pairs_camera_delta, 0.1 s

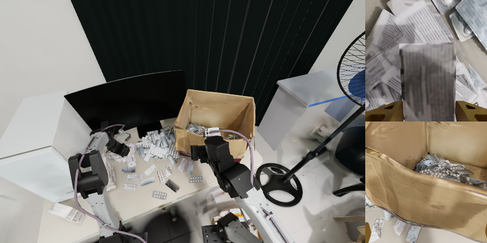R 102 101 656, -11 -26 96, 99 -9 9, 94. L -357 181 945, 15 49 86, 92 24 -30, 40. Camera 875, -2 -68 -73

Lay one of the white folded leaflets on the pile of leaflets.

R: position x=+0 y=+0 z=+0 rotation rx=+0.1 ry=+0.0 rz=+0.1 grip=+1 | L: position x=-25 y=-9 z=+17 rotation rx=+1.0 ry=-6.3 rz=-4.8 grip=-10
